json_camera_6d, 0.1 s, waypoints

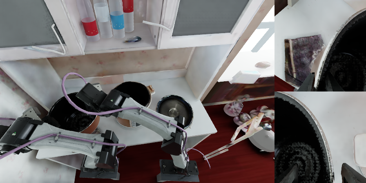R -211 64 595, -50 5 87, 84 -22 49, 47. L -382 144 536, -25 -6 97, 73 -67 15, 12. Camera 823, 0 -63 -78
{"right": {"position": [-0.211, 0.064, 0.595], "rotation": [-0.216, -0.974, -0.071, 0.840, -0.222, 0.494], "gripper": 0.047}, "left": {"position": [-0.382, 0.144, 0.536], "rotation": [-0.636, -0.743, -0.210, 0.729, -0.667, 0.154], "gripper": 0.012}}

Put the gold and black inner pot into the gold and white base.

{"right": {"position": [-0.208, 0.055, 0.587], "rotation": [-0.192, -0.978, -0.081, 0.825, -0.205, 0.527], "gripper": 0.046}, "left": {"position": [-0.382, 0.143, 0.535], "rotation": [-0.637, -0.745, -0.201, 0.729, -0.666, 0.157], "gripper": 0.001}}
